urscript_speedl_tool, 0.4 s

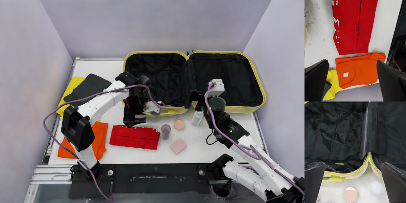R 195 699 459, -14 22 97, 98 17 11, 90. L -107 796 391, 13 98 -17, -4 -17 -99, 80. Camera 964, -1 85 52, 100 1 0

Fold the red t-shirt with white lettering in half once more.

speedl(in_tool([0.000, 0.000, 0.000, 0.00, 0.00, 0.00]), a=5) # right
rq_move(2) # right
speedl(in_tool([-0.001, 0.001, 0.000, -0.01, 0.00, 0.01]), a=5) # left
rq_move(29) # left
